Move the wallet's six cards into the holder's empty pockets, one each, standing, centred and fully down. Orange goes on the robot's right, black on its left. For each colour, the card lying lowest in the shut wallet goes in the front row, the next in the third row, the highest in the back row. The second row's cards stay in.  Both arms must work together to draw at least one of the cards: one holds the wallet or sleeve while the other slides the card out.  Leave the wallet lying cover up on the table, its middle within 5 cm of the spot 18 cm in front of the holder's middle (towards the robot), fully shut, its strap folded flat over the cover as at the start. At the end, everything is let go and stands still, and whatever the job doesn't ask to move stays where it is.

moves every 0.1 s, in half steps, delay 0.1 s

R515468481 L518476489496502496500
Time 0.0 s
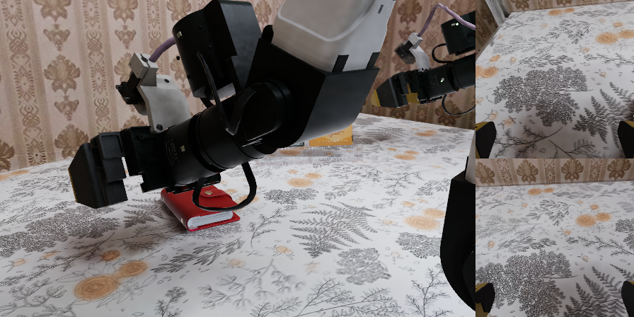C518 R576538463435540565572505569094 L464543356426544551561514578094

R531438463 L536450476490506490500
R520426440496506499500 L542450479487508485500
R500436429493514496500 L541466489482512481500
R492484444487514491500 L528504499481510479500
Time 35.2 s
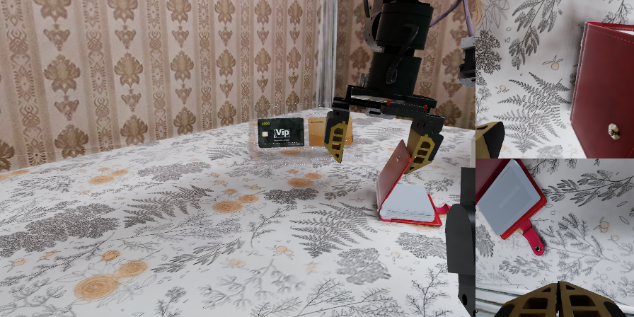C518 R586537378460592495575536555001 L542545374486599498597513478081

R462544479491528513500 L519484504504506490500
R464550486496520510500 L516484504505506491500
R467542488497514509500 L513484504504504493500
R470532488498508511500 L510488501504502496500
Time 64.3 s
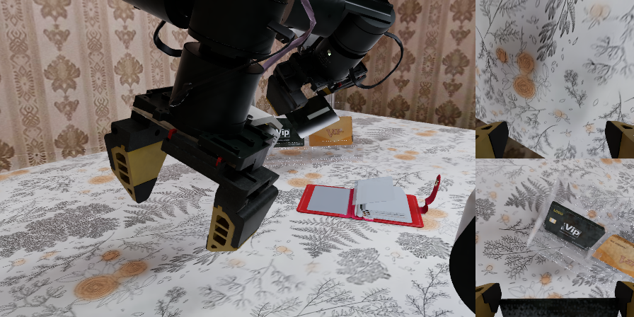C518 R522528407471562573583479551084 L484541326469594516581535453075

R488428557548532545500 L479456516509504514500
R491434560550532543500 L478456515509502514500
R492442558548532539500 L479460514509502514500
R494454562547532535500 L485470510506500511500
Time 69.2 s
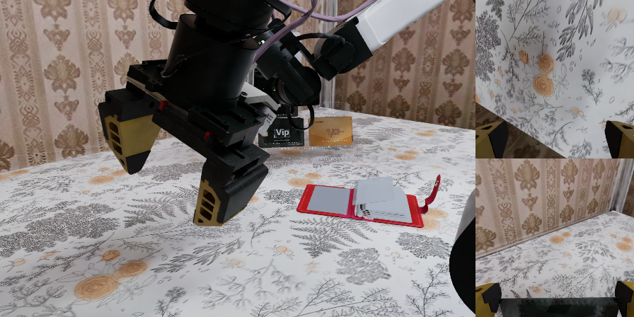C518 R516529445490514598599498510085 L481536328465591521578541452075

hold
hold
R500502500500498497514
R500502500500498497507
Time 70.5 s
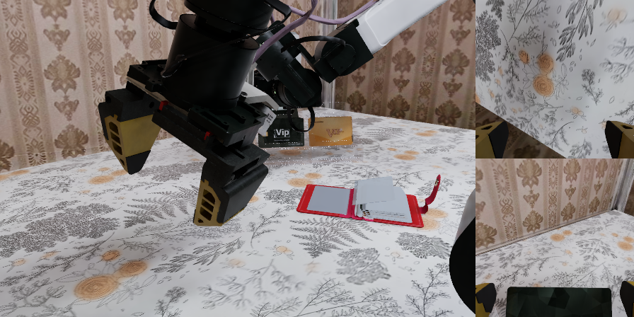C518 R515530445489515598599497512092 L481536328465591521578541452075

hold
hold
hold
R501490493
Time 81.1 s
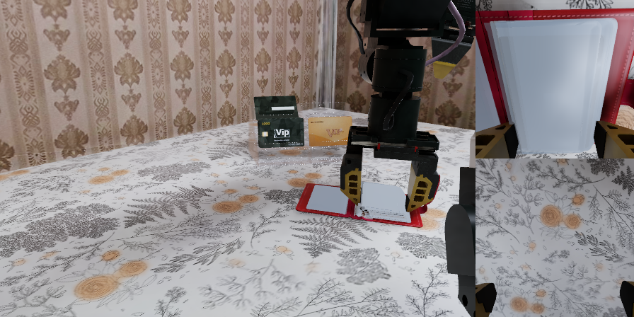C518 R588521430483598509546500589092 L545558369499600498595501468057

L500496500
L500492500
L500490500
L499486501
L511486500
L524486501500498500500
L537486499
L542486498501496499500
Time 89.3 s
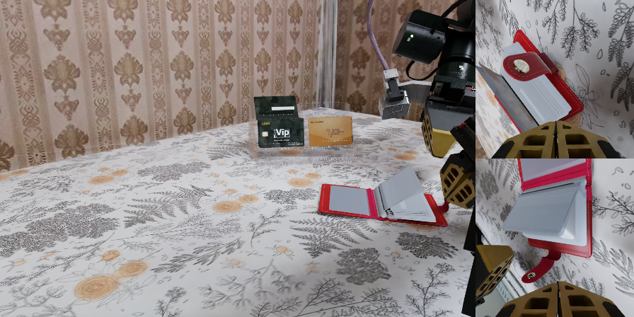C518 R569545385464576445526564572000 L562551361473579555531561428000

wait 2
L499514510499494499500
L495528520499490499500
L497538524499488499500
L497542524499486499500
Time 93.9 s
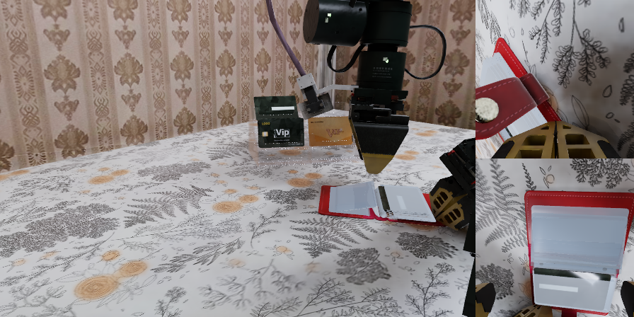C518 R541546374495599491523510597093 L561560365470578555536562431000

R522532526518506484500 L498508496
R522530523516506485500 L497508494
R521528519514504485500 L497508494
R521530519514504485500 L497508494
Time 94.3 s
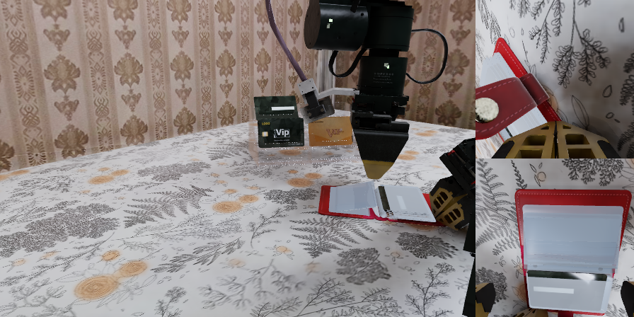C518 R542546375496600494524507597093 L561560365470578555536562431000

R519526515512504487500 L498508496
R513514509508502491500 L498508496
R507502504 L497508494
L497508494
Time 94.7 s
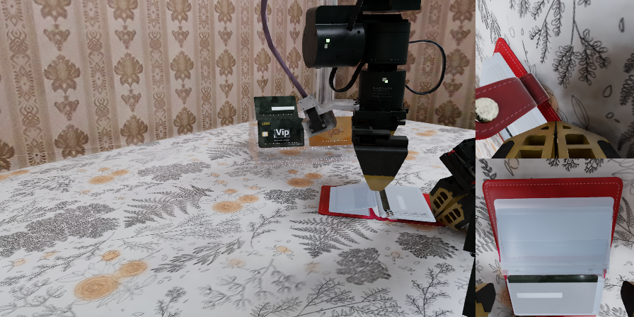C518 R544551378502600500527499596093 L561560365470578555536562431000

R500496497 L497508494
R497496497 L498508496
R497496497 L498508496
R497496497 L498508496
R497496497 L497508494
R497496497 L497508494
R497496497 L498508496
R496496499 L497508494
R496496499 L498508496
R496496499 L497508494
R496498499 L497508494
R496496499 L497508494
R496496499 L497508494
L497508494
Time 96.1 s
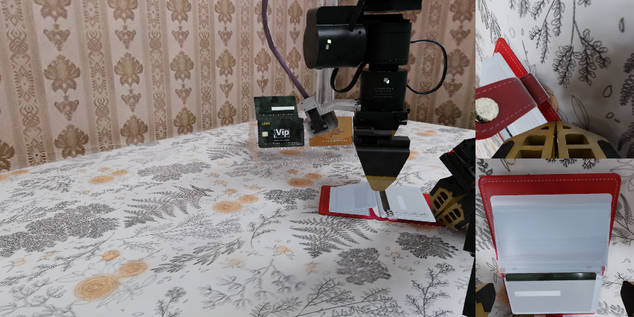C518 R545550378503600501526499596093 L561560365470578555536562431000

L497508494
L497508494
L497508494
L497508494
R504512496 L497508494
R505522494 L497508494
R507522495 L497508494
R508530494500502500500 L497508494
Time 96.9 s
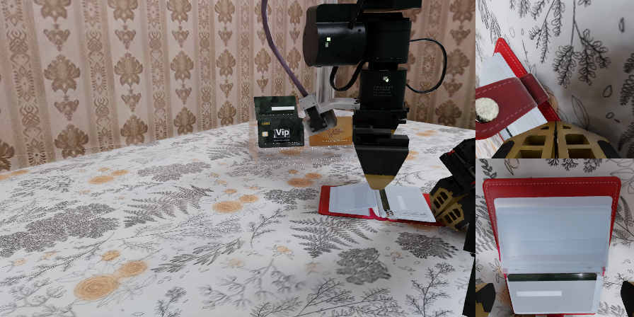C518 R544550378502600501526499596093 L561560365470578555536562431000

R507534493 L497508494
R507534493 L497508494
R504528493 L497508494
R501528496 L497508494
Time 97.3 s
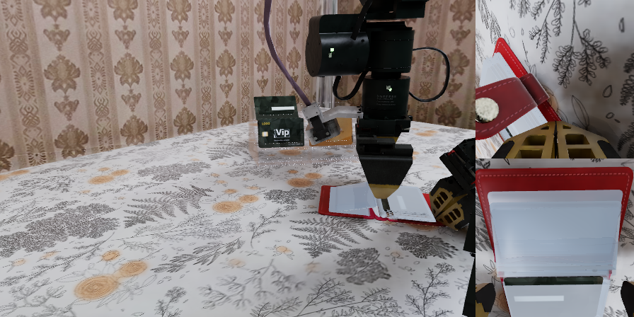C518 R546553377503600501526498597093 L561560365470578555536562431000

R500528497 L498508496
R501532499 L498508496
R504536498 L497508494
R504532498 L497508494
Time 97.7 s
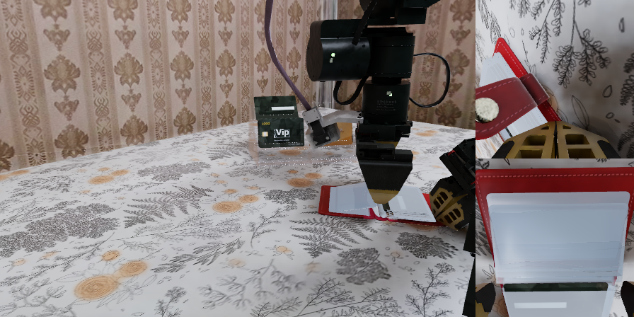C518 R546555376502600501526499597093 L561560365470578555536562431000

R501528499 L497508494
R501524499 L497508494
R504524498 L497508494
R504522498 L498508496
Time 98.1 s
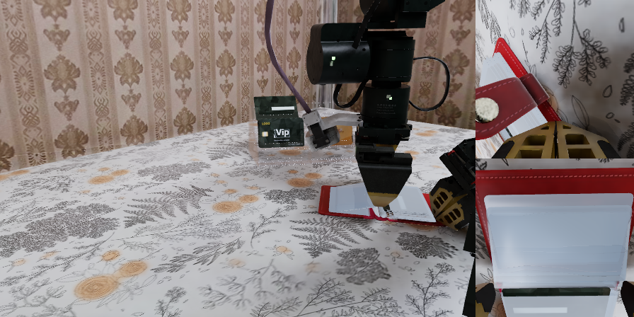C518 R545555376501600501526499597093 L561560365470578555536562431000

R504522498 L497508494
R504520498 L497508494
R503514500 L497508494
R503508500 L498508496
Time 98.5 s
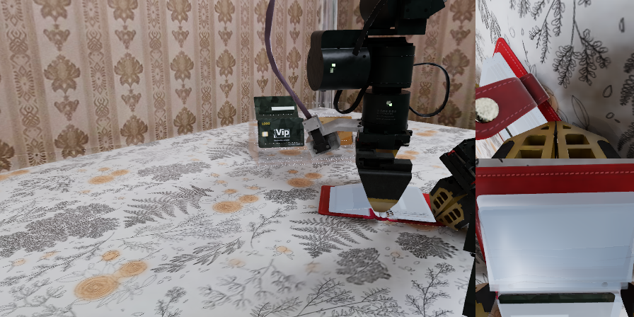C518 R546558376502600501527499596093 L561560365470578555536562431000

L497508494
L497508494
L498508496
L497508494
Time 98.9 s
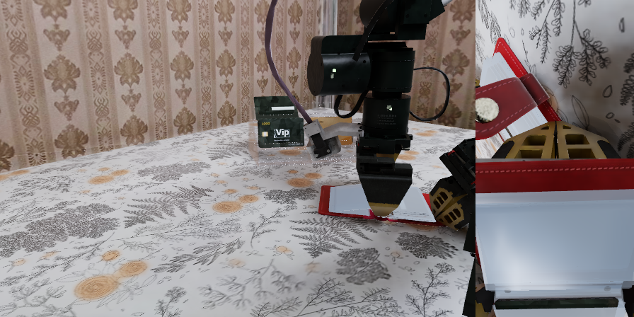C518 R546559376502600501527499596093 L561560365470578555536562431000

L497508494
L497508494
L497508494
L497508494
L497508494
L497508494
L498508496
R497496500 L497508494
R497496500 L497508494
R497496500 L498508496
R497494500 L497508494
R497494500 L497508494
R497494500 L497508494
R497494500 L497508494
R497494500 L497508494
R497494500 L497508494
R497494500 L498508496
R497496500 L498508496
L497508494
L497508494
L497508494
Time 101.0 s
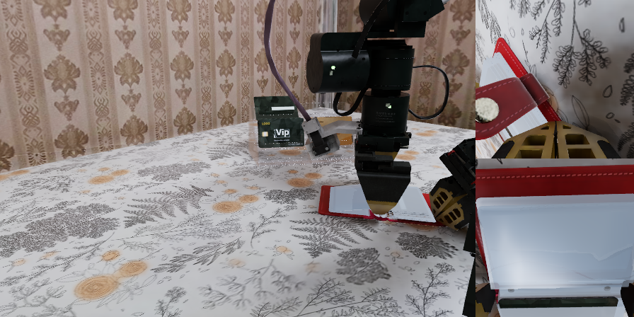C518 R545558376501600501527499596093 L561560365470578555536562431000

L497508494
L497508494
R503502500 L497508494
L497508494
R504502501 L497508494
L497508494
R504502501 L497508494
R503502500 L497508494
R503502500 L497508494
R504502501 L497508494
R504502501 L497508494
R504502501 L497508494
R503502500 L497508494
R504502501 L497508494
R501502501 L497508494
L497508494
L498508496
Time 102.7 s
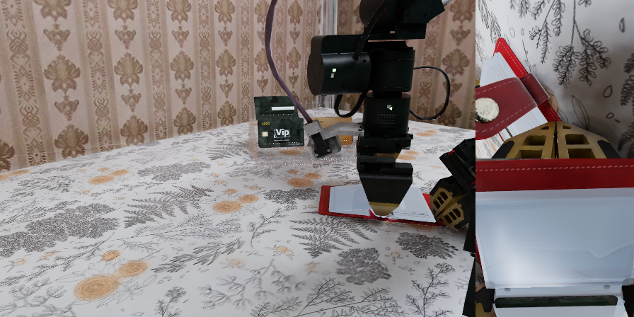C518 R546558376503600501527499596093 L561560365470578555536562431000

L497508494
R497498500499500501495 L498508496
R497498500499500501495 L497508494
R497498500499500501495 L497508494
L497508494
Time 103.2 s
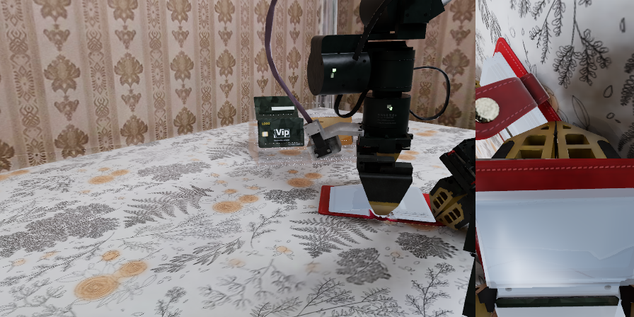C518 R546558376503600501527499596090 L561560365470578555536562431000

L497508494
L497508494
R499498499501500501495 L497508494
R499498499501500501495 L497508494
R500498500500500500495 L497508494
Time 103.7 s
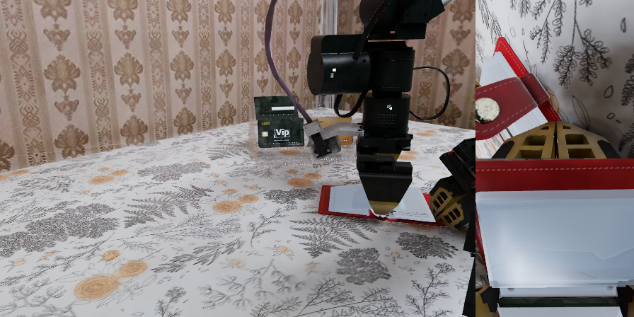C518 R546558376502600500527499596086 L561560365470578555536563431000

R499498501500500500495 L497508494
R499498501500500500495 L497508494
R500498500500500500508 L497508494
L498508496
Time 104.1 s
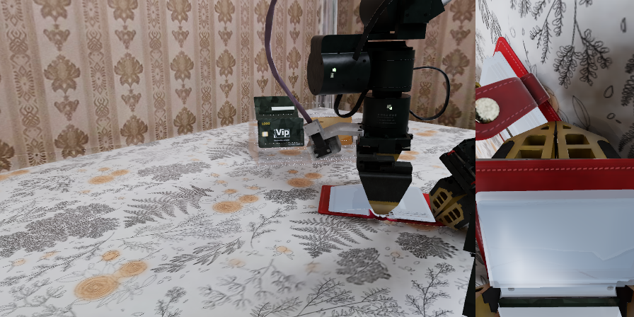C518 R546558376502600500527499596085 L561560365470578555536563431000

L497508494
L497508494
L498508496
L498508496
L497508494
L497508494
L498508496
R493496502 L497508494
R485492505 L497508494
R475490507 L497508494
R466490507 L497508494
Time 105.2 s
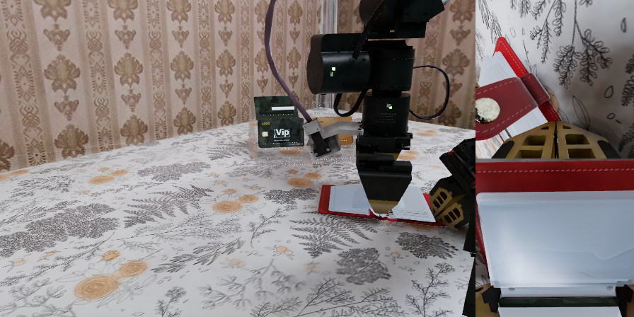C518 R545557376502600500527499596085 L561560365470578555536563431000

R462500508 L497508494
R458508507 L500510492494502500500
R449510510500500503500 L503510491494502500500
R448510515 L504508490493504499500
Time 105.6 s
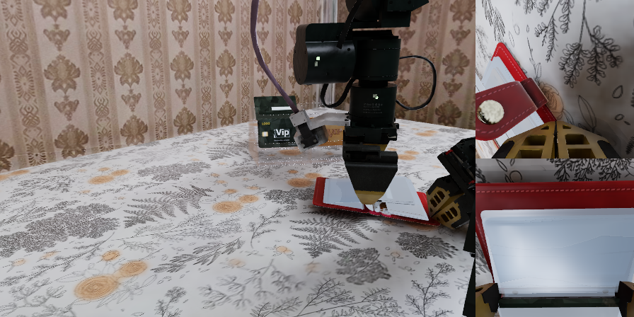C518 R542555377503600501526498596085 L561559365469577555536564432000

R458510513 L505508491494504497500
R454510514500500508500 L507508490493504496500
R459514514502500507500 L505504491494504497500
R465520511503498506500 L504504493
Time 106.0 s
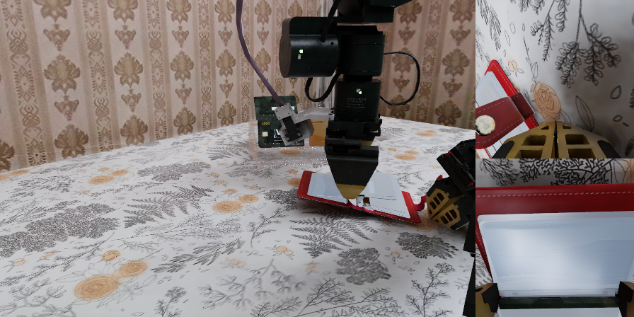C518 R536554378500600500528500596085 L560560365468577555536563432000

R472524510 L504502493
R475524512 L504502493
R471522514504498504500 L504502493
R468520514504498504500 L504502493
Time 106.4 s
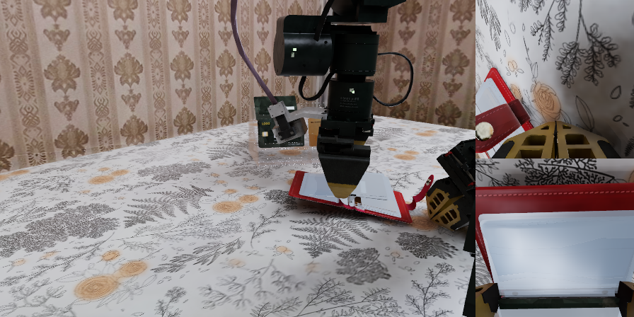C518 R533554378498600500528501596085 L560560365468577555536563432000

R469520515504498504500 L504502493
R471522514504498504500 L504502493
R479522514 L504502493
R483524512 L504504493
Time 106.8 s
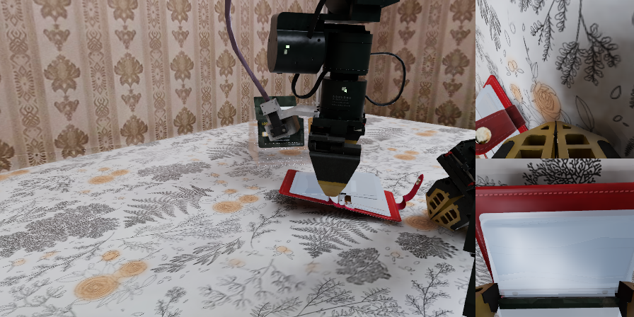C518 R530553379496600500528501596085 L560560365468577555536563432000

R483522512 L504502493
R483522512 L504502493
R483522512 L504502493
R489520509 L504502493
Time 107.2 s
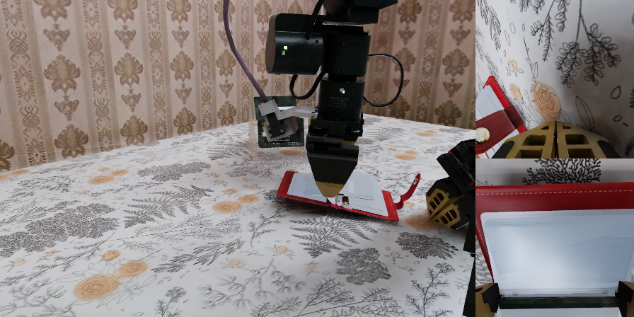C518 R529554379495600500527501596085 L560560365468577555536563432000

R493512507 L504502493
R494504503 L504502493
R494498500 L504504493
R496498499 L504504493
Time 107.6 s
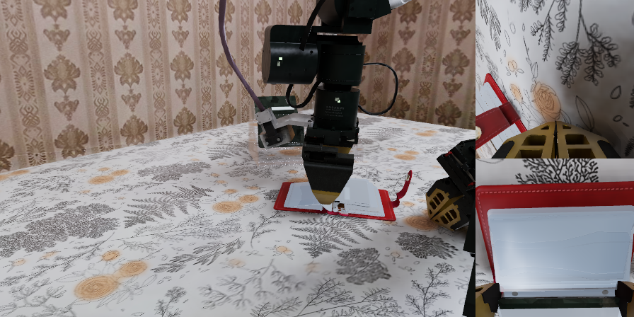C518 R529557380496600502527499596085 L560560365468577555536563432000

L504502493
L504502493
L504502493
L504492493
L504482490
R515498495 L504472490
R531500490 L507462490
R546500488 L507464493
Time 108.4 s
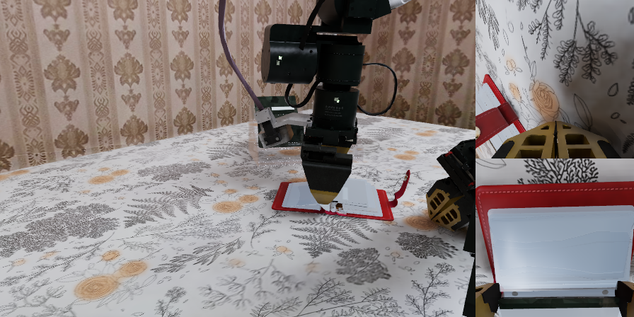C518 R529557380495600502527499596085 L560560364468578554536562430000

R555492485 L510464501
R555486485 L513466507504502496500
R555486482 L516466509507502495500
R549486483 L516466512507502495500
